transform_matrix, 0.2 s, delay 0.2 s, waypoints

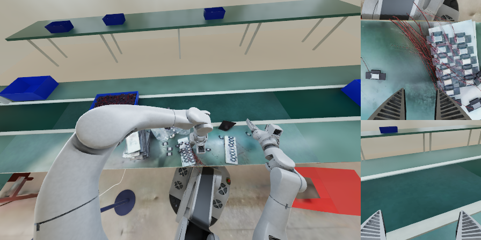R 516 -200 124, 90 5 -44, 4 -100 -3, 119. L 228 148 59, 0 0 -100, -40 92 0, 49. Base. Camera 11 143 774, 45 23 -86, 38 -93 -5
right matrix: 0.443 0.042 0.895 0.516 -0.011 -0.999 0.052 -0.200 0.896 -0.033 -0.442 0.124; gripper: 0.119
left matrix: -0.917 -0.398 -0.003 0.228 -0.398 0.917 0.004 0.148 0.001 0.005 -1.000 0.059; gripper: 0.049
base: 0.000 0.000 0.000

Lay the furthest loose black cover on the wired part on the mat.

right matrix: 0.443 0.042 0.895 0.516 -0.011 -0.999 0.052 -0.200 0.896 -0.033 -0.442 0.123
left matrix: -0.891 -0.453 0.000 0.199 -0.453 0.891 0.007 0.266 -0.003 0.007 -1.000 0.060; gripper: 0.050
base: 0.000 0.000 0.001
